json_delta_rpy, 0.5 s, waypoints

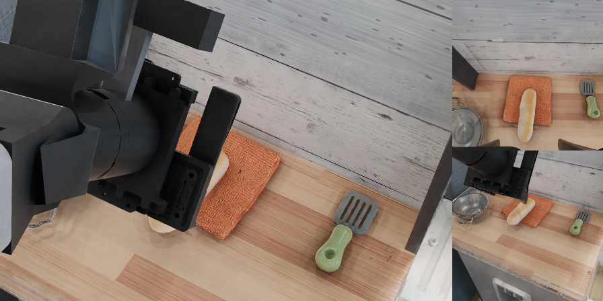R 292 43 103, 69 1 -73, 3 -100 1, 74. Camera 26 -172 600, 52 29 -81, 49 -87 0

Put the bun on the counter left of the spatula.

{"arm": {"position": {"x": -10.4, "y": -0.1, "z": -18.1}, "rotation": {"roll": -0.2, "pitch": 2.7, "yaw": -0.7}}}
